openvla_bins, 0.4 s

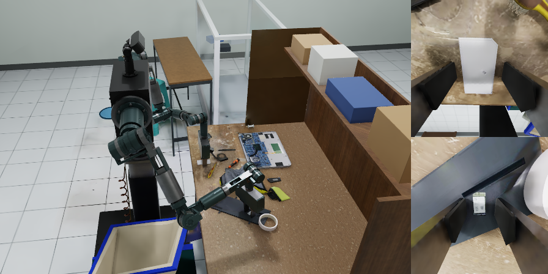R 206 348 1746, 9 78 62, 58 46 -67, 37. L -9 131 2078, 0 83 56, 15 56 -82, 58. Camera 1294, 0 -83 -56

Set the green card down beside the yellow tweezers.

129 128 127 128 128 126 82 128 126 129 129 127 127 153
